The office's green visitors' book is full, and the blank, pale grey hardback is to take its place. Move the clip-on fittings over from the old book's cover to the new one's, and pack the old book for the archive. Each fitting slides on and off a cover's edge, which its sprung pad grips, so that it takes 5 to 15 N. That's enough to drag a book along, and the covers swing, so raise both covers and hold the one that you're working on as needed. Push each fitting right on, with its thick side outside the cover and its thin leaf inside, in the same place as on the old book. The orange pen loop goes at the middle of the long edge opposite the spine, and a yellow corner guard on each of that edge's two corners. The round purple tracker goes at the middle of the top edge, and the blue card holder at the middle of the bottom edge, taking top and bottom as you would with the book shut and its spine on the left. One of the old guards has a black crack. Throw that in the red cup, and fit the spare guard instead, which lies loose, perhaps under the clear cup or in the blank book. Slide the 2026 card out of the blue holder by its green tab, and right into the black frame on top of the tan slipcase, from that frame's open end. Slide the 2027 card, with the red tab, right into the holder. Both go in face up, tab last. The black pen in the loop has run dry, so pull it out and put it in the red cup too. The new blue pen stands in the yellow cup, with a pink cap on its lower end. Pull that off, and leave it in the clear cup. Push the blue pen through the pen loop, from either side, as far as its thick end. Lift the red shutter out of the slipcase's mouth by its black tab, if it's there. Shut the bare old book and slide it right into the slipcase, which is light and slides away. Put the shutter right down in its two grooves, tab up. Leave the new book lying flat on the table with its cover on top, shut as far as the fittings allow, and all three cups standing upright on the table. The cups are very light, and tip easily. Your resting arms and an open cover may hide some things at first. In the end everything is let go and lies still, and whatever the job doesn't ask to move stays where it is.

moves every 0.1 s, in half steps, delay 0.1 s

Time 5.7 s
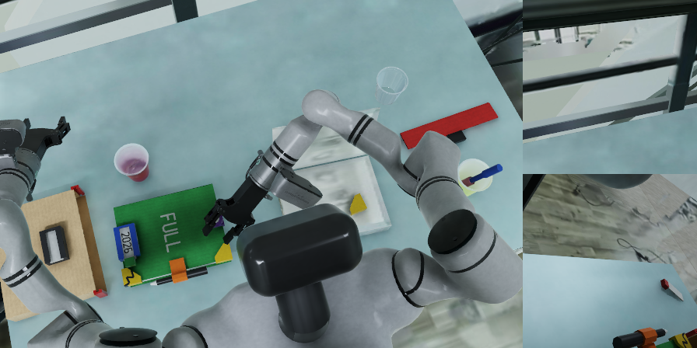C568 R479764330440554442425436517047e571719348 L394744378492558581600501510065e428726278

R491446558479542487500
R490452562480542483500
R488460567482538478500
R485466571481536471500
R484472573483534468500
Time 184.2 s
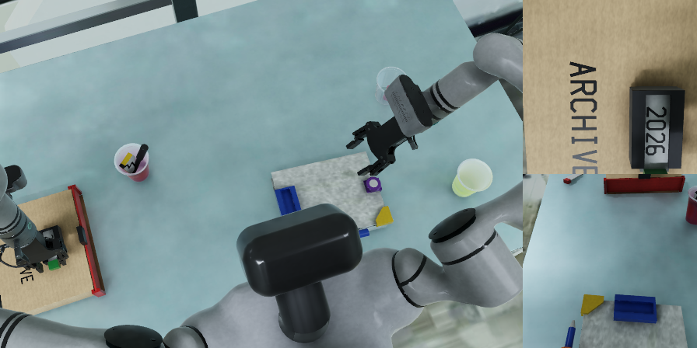C568 R546747363444580479466501594054e621665339 L398772313506599485592501539041e401681273

L538510374505436512500
L537520371507432512500
L538524369505432510500e526470366
L538522374506432508500e541470372
L534520387505442506500
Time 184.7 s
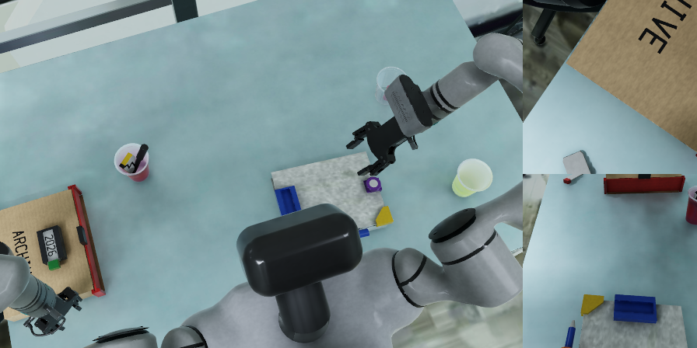C568 R546747363444580479466501594054e621665339 L411775283502600496546502589041e403671241

L529518404505452506500
L518512432505466506500
L516508448501478502500
L505504476502490501500
L500502492
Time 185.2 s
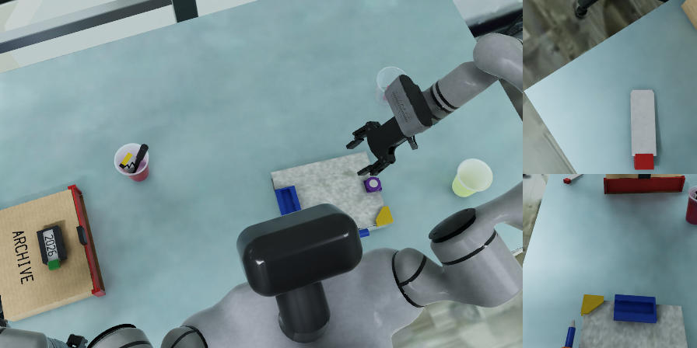C568 R546747363444580479466501594054e621665339 L416778268500600500520500598041e411666225

hold
L496500499
L496500499
hold
hold
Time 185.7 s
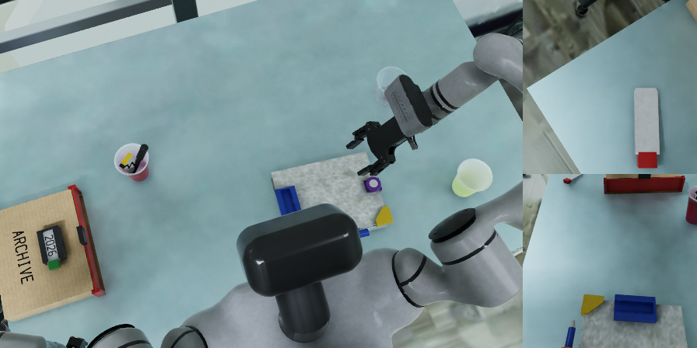C568 R546747363444580479466501594054e621665339 L416778267500600500520500598041e412666225

hold
L482510503
L467522507
L461528511
L461532513
L469534512500502500500
L480532511
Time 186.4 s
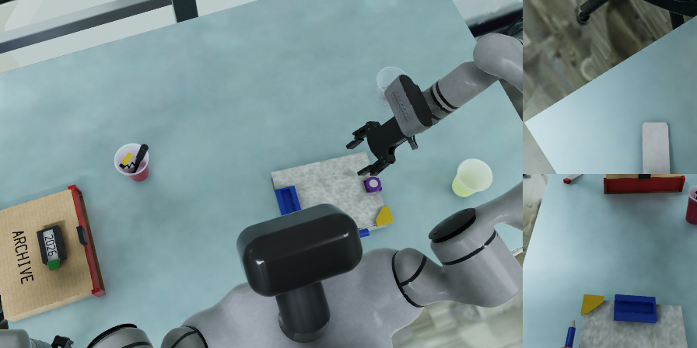C568 R546747363444580479466501594054e621665339 L406785268500600499520501598041e410672226

L491530508
L496530505
L503528505
L503526505
L501516502
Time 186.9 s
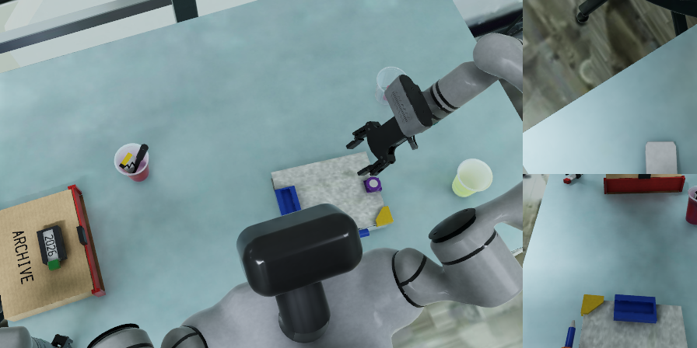C568 R546747363444580479466501594054e621665339 L404793269500600499521501598041e409678227

L501506502
hold
hold
hold
L501500502500500500460
L499500502500500500460
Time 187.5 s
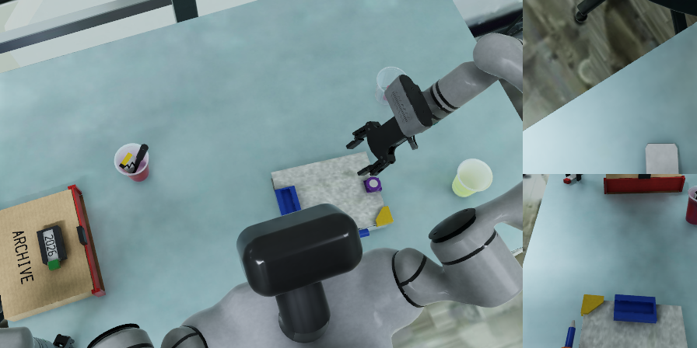C568 R546747363444580479466501594054e621665339 L405793269500600500521500598028e409680227

L500500500500500500473
L501500498500500500476
L502500499500500500476
L502500499500500500476
hold
hold
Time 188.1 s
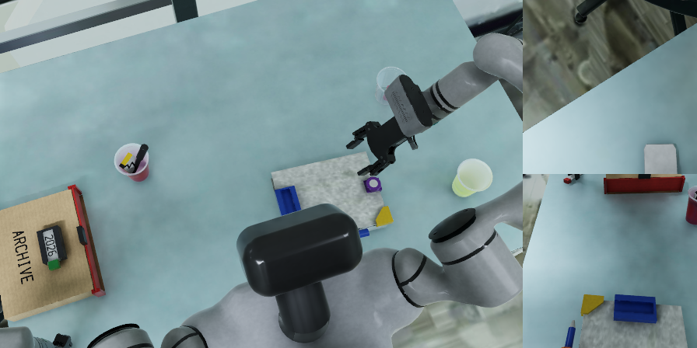C568 R546747363444580479466501594054e621666339 L404793269500600500521500598025e409679227

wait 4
R486502492488508507482 L501476502
R472506483476518510482 L503452503501502498490
R452512471456528514489 L531446528507514483490
R438512464442536518500 L566454551514524467490
R429514460434536518500 L584460576522526461490
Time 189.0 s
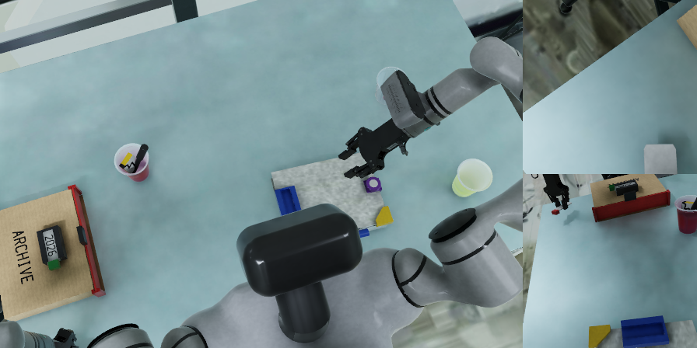C568 R538748358432567470484526595037e619675341 L413784275513599505531491595025e408675228

R427514457430534516500 L590464582525528459490
R425514456426528515500 L597466586530530457490
R424512454423524514500 L599464586532528457490e498572514
R423510456423518512500 L599464586536526459490e503582518
R427510457426514511500e434604505 L603464588537528459490
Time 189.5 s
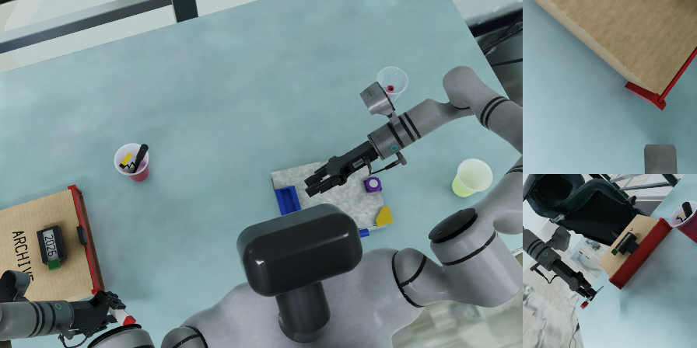C568 R522752349418537457501577564037e612694345 L434776294547586520545457578025e408684232

R436506462434508509500e431592500 L601464587539524462490
R446506465443502508500 L601462587543524461490
R458504475461500505500 L602462585545520461490
R468500480474500505500 L603460588545518461490
R486498492487500502500 L602460585546516464490
